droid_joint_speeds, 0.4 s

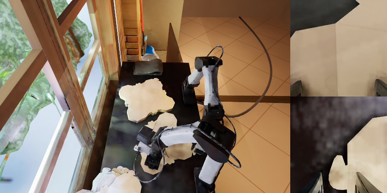R joints 95 116 75 -34 17 20, 9 115 27, 26 28 -92, 94 -31 17, 36. L joints -30 92 45 -36 -1 -12, 232 178 15, 10 -4 -99, -32 -95 1, 76. Camera 256 606 936, 3 -69 -72, -100 -4 0

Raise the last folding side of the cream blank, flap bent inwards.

[0.00, 0.04, -0.04, 0.07, 0.00, 0.00, 0.63, 0.00, 0.00, 0.00, 0.00, 0.00, 0.00, 0.23]
